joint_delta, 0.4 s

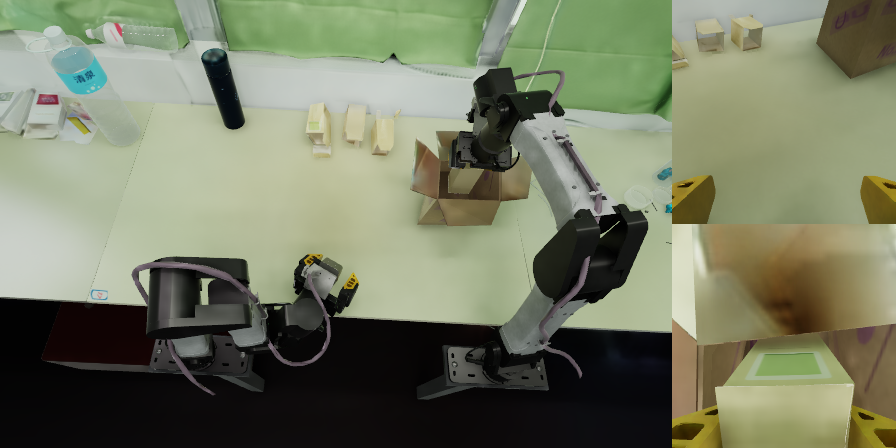R joints 11 103 98 -69 5 14, 390 -247 191, 29 -2 -96, -6 -100 0, 50. L joints -78 101 11 68 -48 -16, 183 36 70, 85 -46 -24, -48 -88 -2, 75. Camera -124 31 880, 46 1 -89, 4 -100 1

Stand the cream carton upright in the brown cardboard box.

R496498330640495495497 L500500500500500500501
